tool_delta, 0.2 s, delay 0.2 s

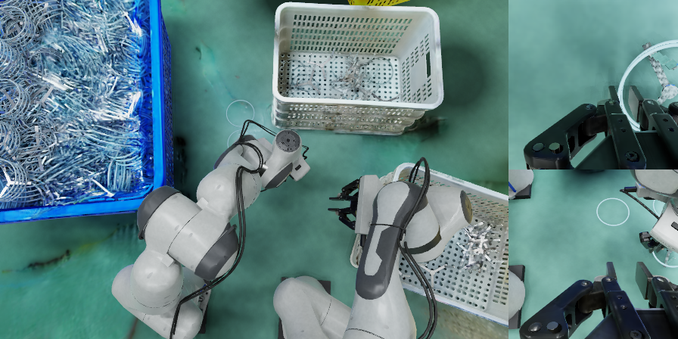R 200 1003 115, -64 76 10, 15 -1 99, 27. L 73 1294 283, 0 100 0, 7 0 100, 18. Camera 1317, -2 98 21, 100 2 0

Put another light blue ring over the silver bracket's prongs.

R500500500500500500499 L507484432500500494501
